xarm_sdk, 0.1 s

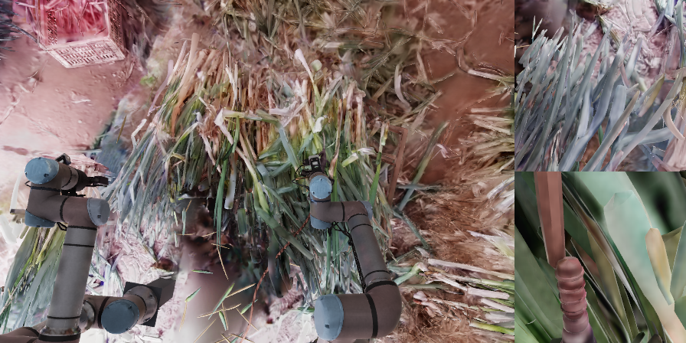R 678 -207 480, 33 -6 -94, 15 99 -1, 61. L 451 631 720, -1 0 -100, -26 97 1, 88. Camera 405 5 1937, 16 3 -99, 17 -99 0
right.set_servo_cartesian([678.5, -206.8, 479.9, -179.3, 19.7, 171.3])
right.set_gripper_position(595)
left.set_servo_cartesian([451.5, 630.5, 720.1, 179.6, -0.5, -165.1])
left.set_gripper_position(850)

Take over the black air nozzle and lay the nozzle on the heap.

right.set_servo_cartesian([677.6, -207.2, 476.7, -179.0, 19.5, 171.4])
right.set_gripper_position(747)
left.set_servo_cartesian([450.8, 630.9, 720.0, 179.7, -0.4, -165.1])
left.set_gripper_position(847)
